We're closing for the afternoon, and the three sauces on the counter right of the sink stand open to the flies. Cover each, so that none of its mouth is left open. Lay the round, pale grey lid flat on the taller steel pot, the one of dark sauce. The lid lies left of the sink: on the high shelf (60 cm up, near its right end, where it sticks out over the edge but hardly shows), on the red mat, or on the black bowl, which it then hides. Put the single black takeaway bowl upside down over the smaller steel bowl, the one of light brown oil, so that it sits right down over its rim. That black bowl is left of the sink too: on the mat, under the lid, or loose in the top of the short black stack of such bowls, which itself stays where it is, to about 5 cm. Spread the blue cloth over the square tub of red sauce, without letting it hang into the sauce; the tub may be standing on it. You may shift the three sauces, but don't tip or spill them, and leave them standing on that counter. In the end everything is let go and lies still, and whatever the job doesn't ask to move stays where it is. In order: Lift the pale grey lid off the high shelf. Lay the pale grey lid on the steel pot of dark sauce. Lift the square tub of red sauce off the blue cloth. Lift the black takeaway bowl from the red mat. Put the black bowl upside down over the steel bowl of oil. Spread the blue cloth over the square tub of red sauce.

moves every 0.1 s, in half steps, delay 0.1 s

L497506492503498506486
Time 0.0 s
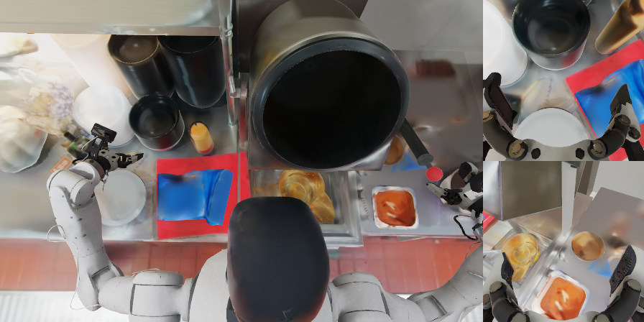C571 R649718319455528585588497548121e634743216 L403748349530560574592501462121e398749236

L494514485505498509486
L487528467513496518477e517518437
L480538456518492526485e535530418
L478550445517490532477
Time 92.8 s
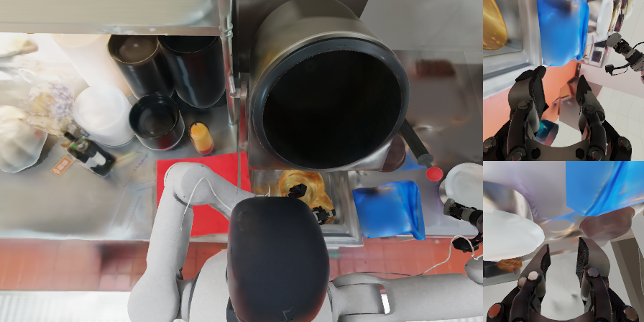C571 R688774303492588547402484513032e636674240 L578768295581552528552415507035e469687300

hold
hold
hold
hold
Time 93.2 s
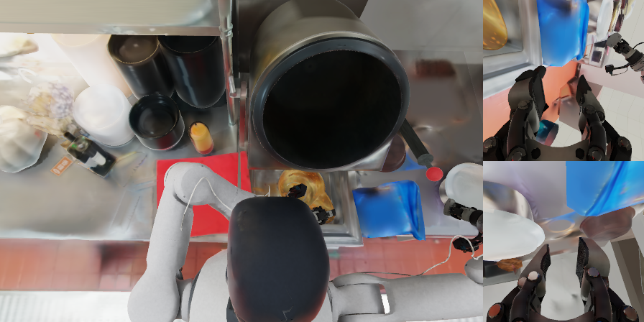C571 R688774303492588547402484514032e636674240 L578768295581552528552415507035e469687300

hold
hold
hold
hold
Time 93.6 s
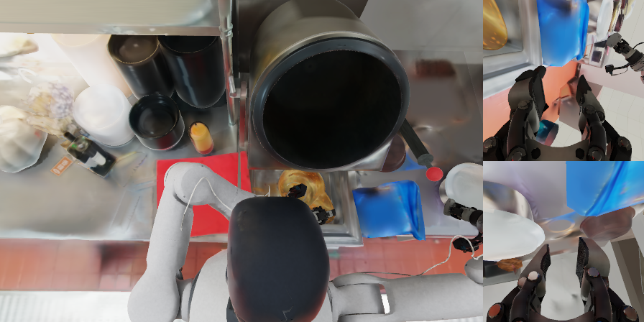C571 R688774303492588547402484514032e636674240 L578768295581552528552415507035e469687300

done
